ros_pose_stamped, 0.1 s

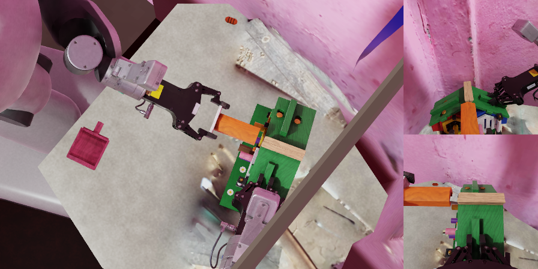R 535 -62 216, 6 87 -50, 100 -6 1, 12. L 415 17 256, 94 -9 -32, -11 -99 -4, 52. Camera 459 -202 1343, -5 17 -98, 96 29 0
right_pose: {position: {x: 0.5353, y: -0.0618, z: 0.2160}, orientation: {x: -0.629, y: -0.594, z: -0.369, w: 0.340}}
right_gripper: {position: 0.0117}
left_pose: {position: {x: 0.4154, y: 0.0173, z: 0.2562}, orientation: {x: 0.811, y: -0.057, z: 0.582, w: 0.014}}
left_gripper: {position: 0.0517}

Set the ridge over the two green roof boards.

right_pose: {position: {x: 0.5353, y: -0.0617, z: 0.2158}, orientation: {x: -0.630, y: -0.593, z: -0.369, w: 0.340}}
right_gripper: {position: 0.0000}
left_pose: {position: {x: 0.4178, y: 0.0113, z: 0.2597}, orientation: {x: 0.817, y: -0.053, z: 0.574, w: 0.019}}
left_gripper: {position: 0.0106}
